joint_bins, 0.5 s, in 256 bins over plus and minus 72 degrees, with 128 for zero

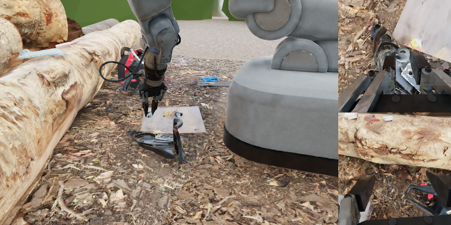R joints 43 10 -104 116 79 -12 2, 494 -232 382, 63 44 -64, 57 -82 1, 78. L joints -17 -45 121 -109 -88 2 -26, 293 175 101, 24 -26 -94, -70 -72 1, 20. Camera -86 1045 444, 31 -89 -34, -94 -33 0

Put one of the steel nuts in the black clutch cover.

128 128 128 128 128 128 128 198 140 122 127 145 128 121 134 3
